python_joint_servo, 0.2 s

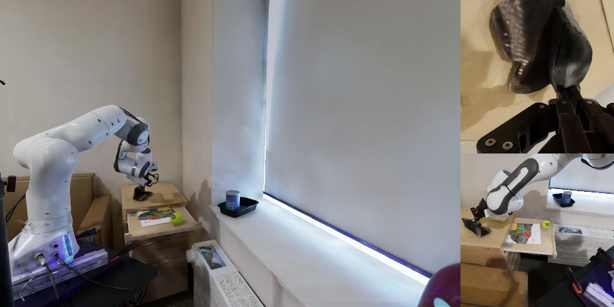R joints -3 62 34 -91 -18 178 11, 714 390 98, 38 52 -77, -29 85 43, 9. Camera -364 -844 524, 88 46 -13, 46 -89 2
arm.servo_j([-0.058, 1.075, 0.588, -1.595, -0.321, 3.112, 0.197])
arm.gripper.move(0.009)

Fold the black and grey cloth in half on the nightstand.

arm.servo_j([-0.199, 1.149, 0.708, -1.631, -0.324, 3.136, 0.134])
arm.gripper.move(0.000)
